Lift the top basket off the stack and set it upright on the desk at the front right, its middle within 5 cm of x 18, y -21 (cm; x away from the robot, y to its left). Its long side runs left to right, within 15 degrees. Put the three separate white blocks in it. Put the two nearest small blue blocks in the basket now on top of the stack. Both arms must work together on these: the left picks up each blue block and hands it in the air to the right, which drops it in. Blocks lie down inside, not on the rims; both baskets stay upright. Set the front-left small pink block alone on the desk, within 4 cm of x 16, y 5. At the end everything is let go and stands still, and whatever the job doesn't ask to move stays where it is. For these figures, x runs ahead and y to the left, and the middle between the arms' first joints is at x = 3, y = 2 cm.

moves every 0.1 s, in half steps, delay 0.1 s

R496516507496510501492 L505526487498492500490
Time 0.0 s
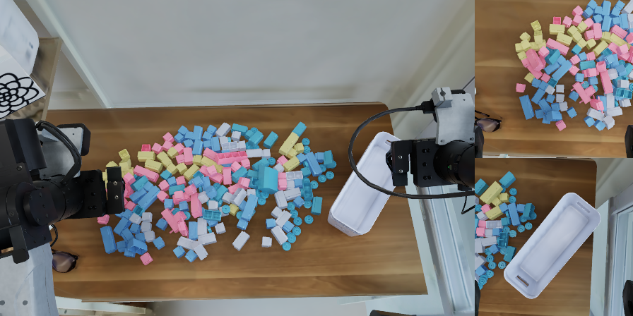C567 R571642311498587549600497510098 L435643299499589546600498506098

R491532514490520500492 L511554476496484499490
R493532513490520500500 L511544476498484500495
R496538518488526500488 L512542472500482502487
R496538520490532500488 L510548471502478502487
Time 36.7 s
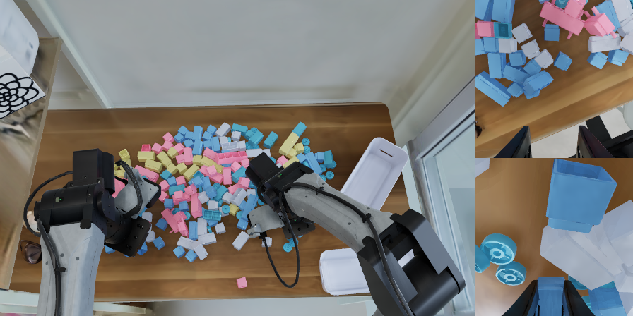C567 R532714302525597504472503596018 L444680288504600508590499456033

R507496506
R504498503
hold
hold
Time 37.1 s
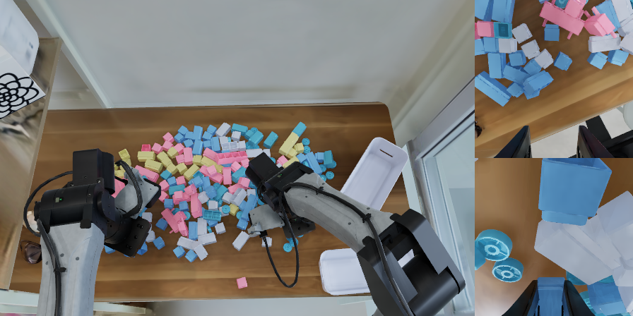C567 R533714303526596506474502596018 L444680288504600508590499456033

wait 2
R497482505502500502490
R492466509504500503490
R489456512504510509490
R487448516507520516490
R483452513508532522490
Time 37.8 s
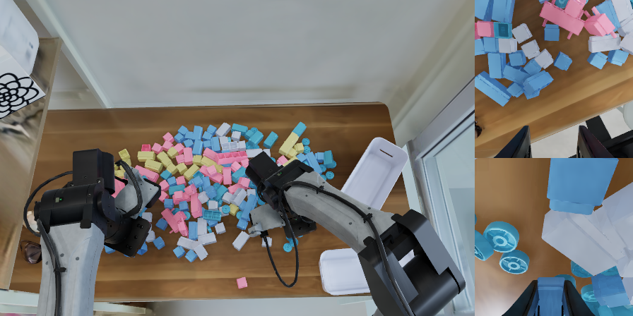C567 R533712302527596504476503597018 L444680288504600508590499456033

R480458508507538526490
R475470501506542530490
R474478497506546532490
R475482493505548534490
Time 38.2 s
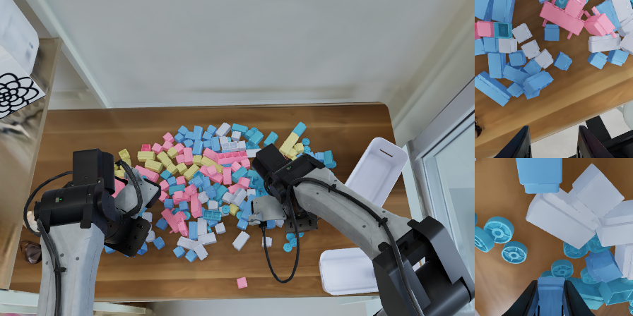C567 R533708303520598503493499600018 L444680288504600508590499456033

R477490485503548533490
R479494481501548533490
R479494481502546531490
R479494483502546531490
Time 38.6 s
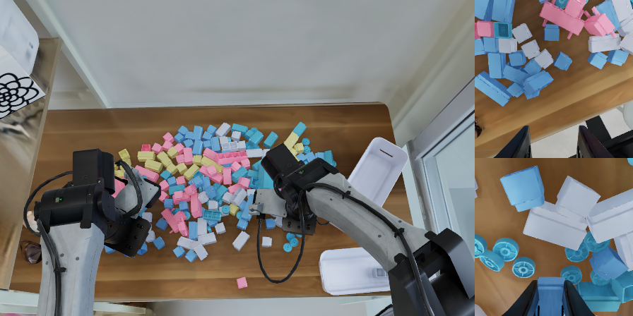C567 R530708301507600503517496598018 L444680288504600508590499456033

R479494483502546531490
R480500486500542529490
R482504486499536524490
R486510491498524518490
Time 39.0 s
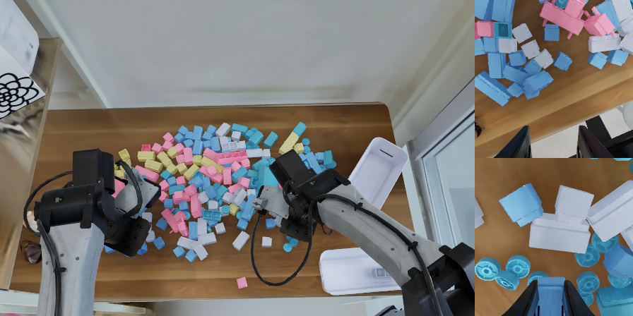C567 R529709299496600505538497592018 L444680288504600508590499456033

R489510494499514514490
R491508496500508512490
R493504496498504510490
R492504498498502508490
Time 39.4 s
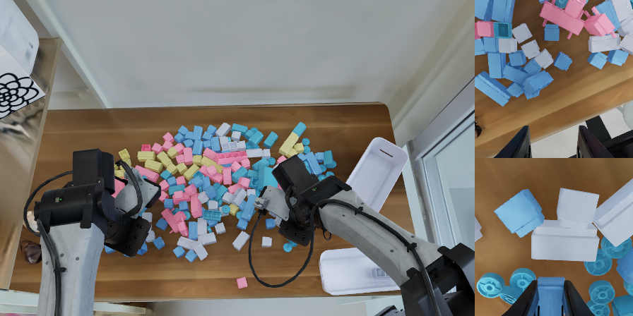C567 R528712298493600505545498589018 L444680288504600508590499456033

R492506500500502508490
R492512498499500506490
R495510497
R495508497497500505514
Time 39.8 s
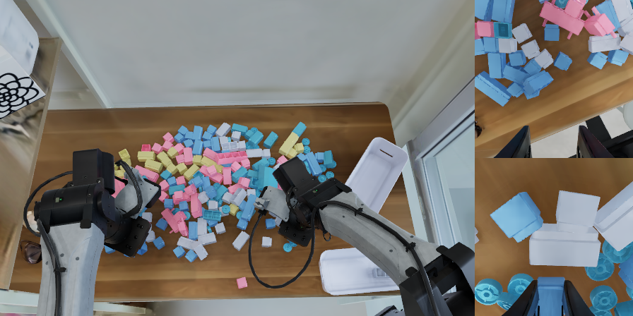C567 R528714299492599507546498589018 L444680288504600508590499456033

R495506495497500505512
R495506495495500503508
R495504497
R492502498
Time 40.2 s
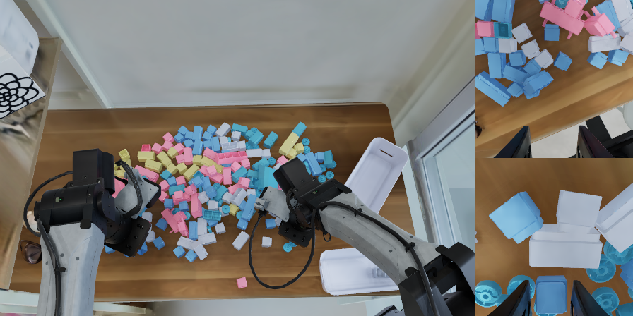C567 R528714298491599506546498589029 L444680288504600508590499456033

R494500499
R494498501
R496498501
hold
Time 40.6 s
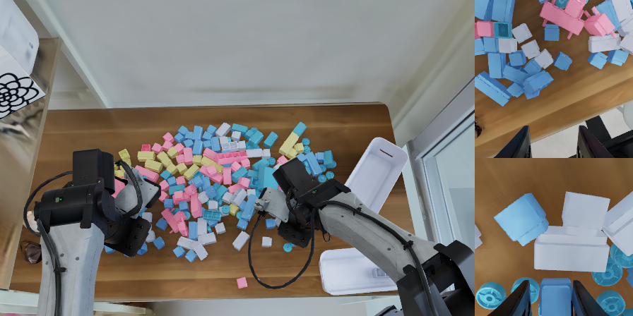C567 R527715298490599505545500589029 L444680288504600508590499456033

hold
R499498504
R499498504
R499498504
R499496504
R499496504
R499496504
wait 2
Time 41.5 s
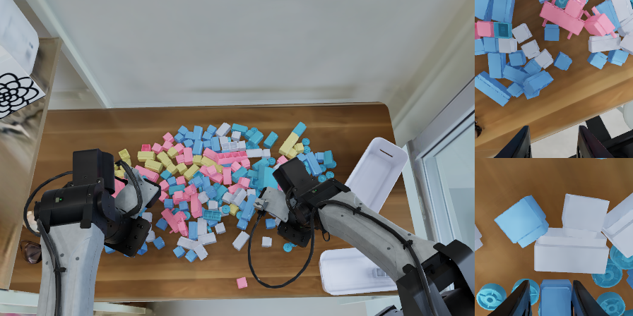C567 R527715298490599505546500589029 L444680288504600508590499456033

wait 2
R497480505504500503500
R496458511507500504500
R494446509507498506500
R495440505509496508500
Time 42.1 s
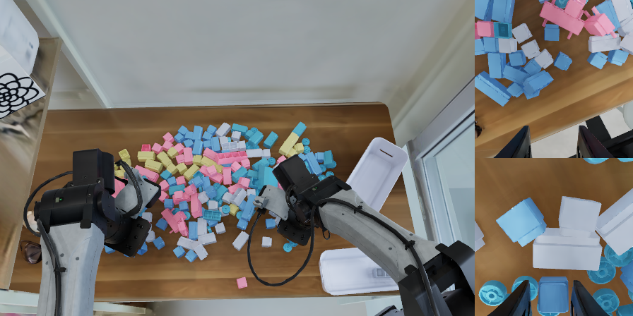C567 R527712299490599505546500589029 L444680288504600508590499456033

R487448495508486510500
R481456484507478514500
R471470473507466518500
R462480466508458520500
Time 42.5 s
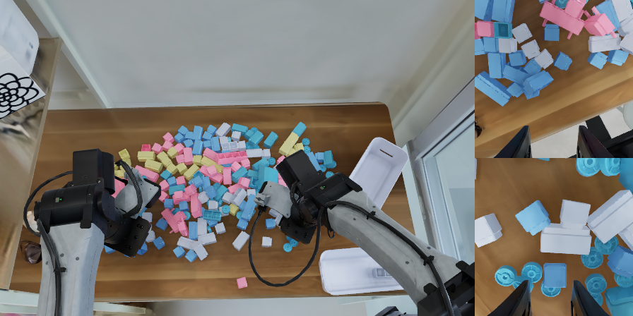C567 R526705298485599507543500590029 L444680288504600508590499456033

R470492467505466515500
R471502461501464513506
R476504460501466513506
R474504460501466513500
